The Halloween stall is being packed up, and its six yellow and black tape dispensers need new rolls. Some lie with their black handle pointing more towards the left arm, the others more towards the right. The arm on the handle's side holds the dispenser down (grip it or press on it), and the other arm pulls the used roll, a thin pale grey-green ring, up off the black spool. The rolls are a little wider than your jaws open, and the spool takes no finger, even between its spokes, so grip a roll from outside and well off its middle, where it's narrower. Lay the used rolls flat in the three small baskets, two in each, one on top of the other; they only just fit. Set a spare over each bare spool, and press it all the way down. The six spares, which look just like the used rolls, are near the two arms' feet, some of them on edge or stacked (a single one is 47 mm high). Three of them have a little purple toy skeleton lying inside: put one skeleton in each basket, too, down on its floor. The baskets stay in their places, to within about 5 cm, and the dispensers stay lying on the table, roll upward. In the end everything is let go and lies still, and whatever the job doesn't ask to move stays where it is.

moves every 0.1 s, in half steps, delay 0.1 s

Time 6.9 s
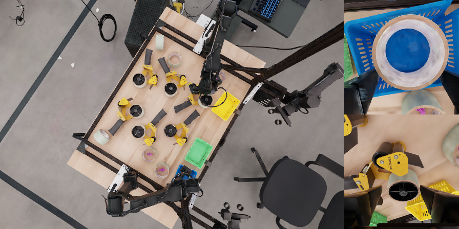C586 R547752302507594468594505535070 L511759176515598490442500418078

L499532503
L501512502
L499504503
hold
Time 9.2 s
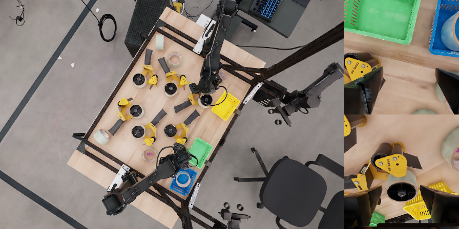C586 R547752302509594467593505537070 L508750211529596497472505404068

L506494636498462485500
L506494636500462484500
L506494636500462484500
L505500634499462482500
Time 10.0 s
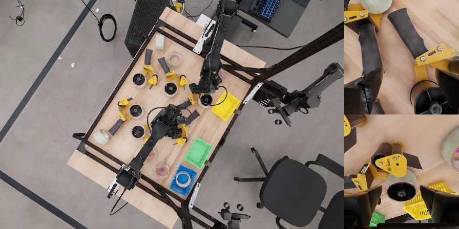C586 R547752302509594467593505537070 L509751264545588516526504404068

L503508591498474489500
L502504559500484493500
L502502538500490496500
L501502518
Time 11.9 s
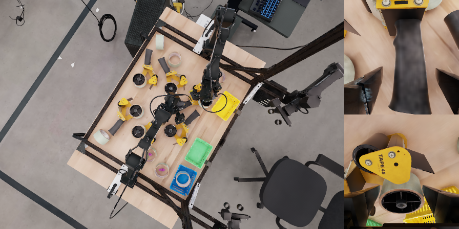C586 R550763295508594468593505537079 L512767282548585523542500409068

R502500499498500501460 L500502500501500502460
R502500499500500500460 L498502501501500502460
R502500499500500500460 L500500500500500500460
R501500497500500500460 L501498502502500499460
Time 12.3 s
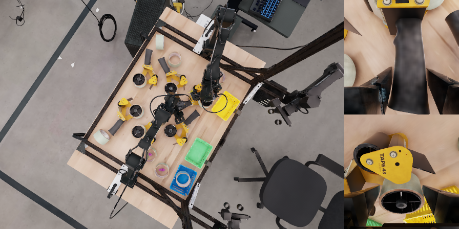C586 R550763295508594468593505537078 L512767282547585523542501409042

R500502500499500498460 L500500500500500500460
L502500499500500500460
hold
hold
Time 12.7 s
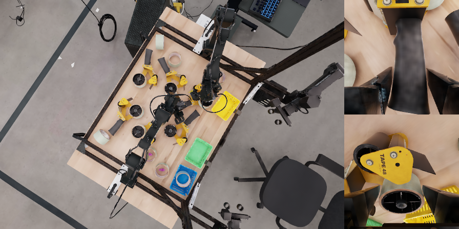C586 R550763295508594467593505537078 L512767282548585523542501409042

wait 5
R502484503
R502466503
R501444502
R502434503
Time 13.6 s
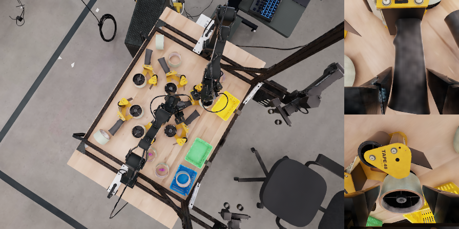C586 R550759295508594467593505537078 L512767282548585523542501409041

R511432498500494500490
R520438495501488502490
R550448482503472501490 L498500501500500500521
R576454471503456498490 L500502500500500500521
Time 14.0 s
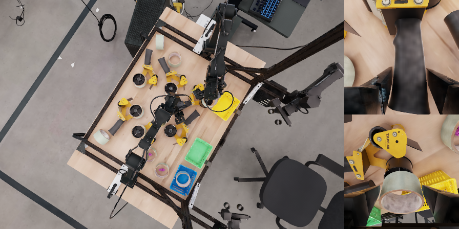C586 R554747294510594468590504543077 L512767282548585523542501409042

R592480464503444498490 L495482496500500500519
R596502462502440499490 L490460494
R579528469503452501490 L487438494500502500519
R560540476503464501490 L490428492500504500519
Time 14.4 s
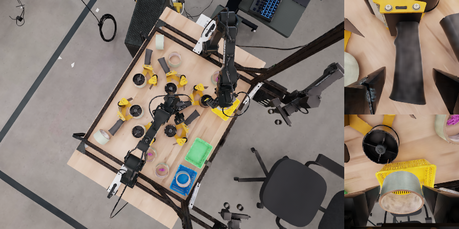C586 R571744287522595476569502573077 L511762281548585523542501409064

R529552485500482500490 L483450464499508503513
R510560494500494500490 L472478437499512505500
R499566498 L457500404499516510500
R499564498 L451502382499520510500
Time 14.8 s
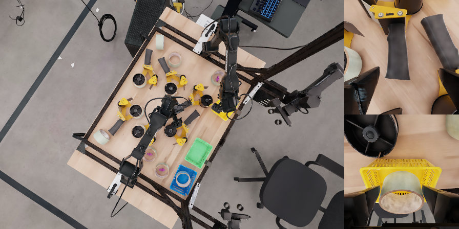C586 R577755285525595480559501580077 L506753273547586520536501407079

R499546498 L447506371499522510500
R500532500 L445506372497522511500
R499514498 L447504371497522511500
R500506500 L448502373498522508500
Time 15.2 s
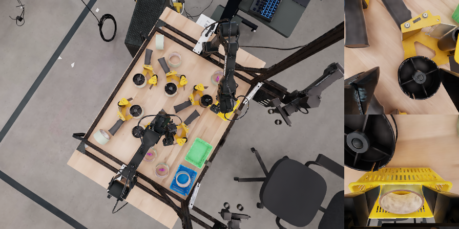C586 R577763285525595480560501580077 L496753248543589512522502402079

L445504372498522508500
L446504374499522510500
L447508371499522510500
L446512374499522510500
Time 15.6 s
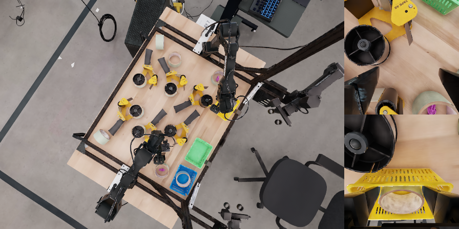C586 R577764285525595480560501580077 L486753222539592505506502400079

L445516377499522510500
L448518377499522510500
L456518394498518508500
L462514413497514507500
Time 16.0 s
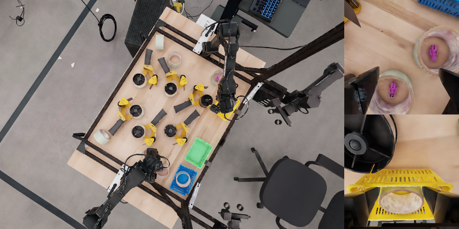C586 R577764285525595480560501580077 L476756198533594498491501400079

L475508443499510505500
L485506463499506503500
L494502485
L497500495
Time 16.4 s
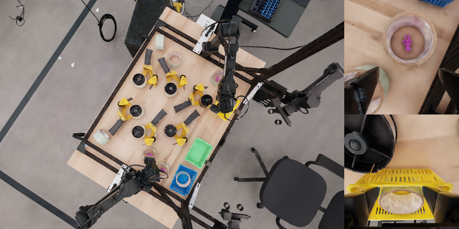C586 R577764285525595480560501580077 L471758187530595496485500401079

hold
hold
hold
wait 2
R498500501500500500514 L508518498
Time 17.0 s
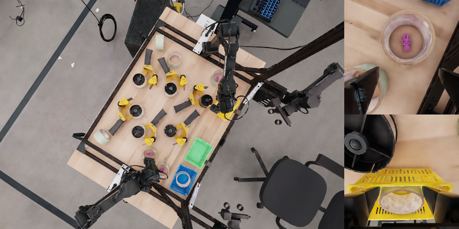C586 R577764285525595480560501580077 L471758187530595496485500401079

L515534498
R493492504 L523542496
R487486510 L527540495
R482460520 L529526494
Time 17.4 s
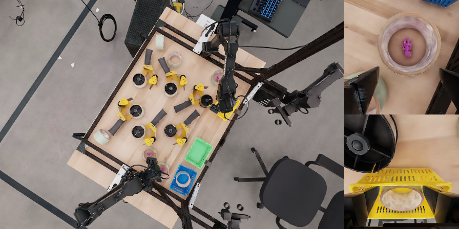C586 R576763285525595480560501580079 L474763186531595496484501401079

R481440530 L526514496
R479456559503500505500 L518504499
R479484587506502506500 L511502498
R475504615508502509500 L506498499500500500460
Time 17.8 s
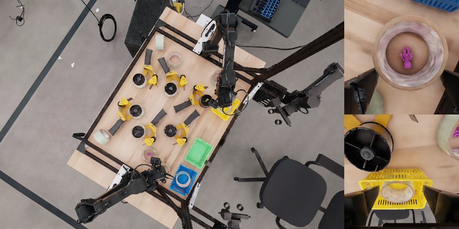C586 R572754294524595481560501580079 L478767185530595496484500401080

R473504627508502509500 L506498499500500500460
R474508632508502509500 L504500500500500500460
R474512629508502509500 L501500502500500500460
R478514608507502508500 L501498502500500500460
